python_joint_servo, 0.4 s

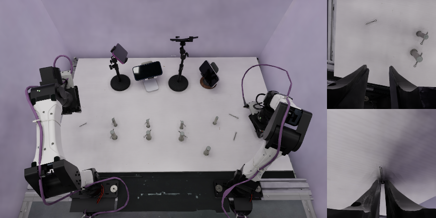R joints -25 106 66 -50 1 -49, 251 -457 13, -1 -1 -100, 39 -92 0, 5. L joints 15 74 79 -66 2 3, 266 372 222, 49 10 -87, 21 -98 0, 30. Camera -183 13 960, 52 0 -85, 0 -100 0
right.servo_j([-0.442, 1.849, 1.147, -0.880, 0.021, -0.856])
right.gripper.move(0.005)
left.servo_j([0.260, 1.292, 1.379, -1.144, 0.033, 0.048])
left.gripper.move(0.030)

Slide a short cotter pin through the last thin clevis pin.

right.servo_j([-0.366, 1.757, 1.206, -1.041, 0.005, -0.736])
right.gripper.move(0.000)
